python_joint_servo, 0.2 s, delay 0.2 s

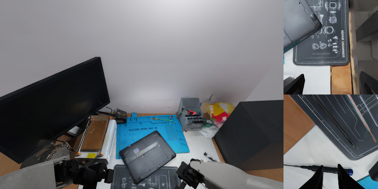R joints -28 -51 76 109 53 -16 71, 362 -177 69, 11 -9 -99, 66 75 1, 21. L joints 33 76 -79 -120 18 21 34, 310 207 167, 0 -50 -87, -100 1 0, 81. Torso joints -177. Base. Camera 157 61 875, 71 -1 -71, 0 -100 2
right.servo_j([-0.482, -0.894, 1.319, 1.910, 0.921, -0.272, 1.242])
right.gripper.move(0.021)
left.servo_j([0.580, 1.319, -1.382, -2.103, 0.316, 0.371, 0.589])
left.gripper.move(0.081)
torso.move(-0.177)
base.move(0.000, 0.000, 0.000)

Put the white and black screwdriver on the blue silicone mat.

right.servo_j([-0.445, -0.920, 1.221, 1.872, 0.806, -0.441, 1.243])
right.gripper.move(0.023)
left.gripper.move(0.082)
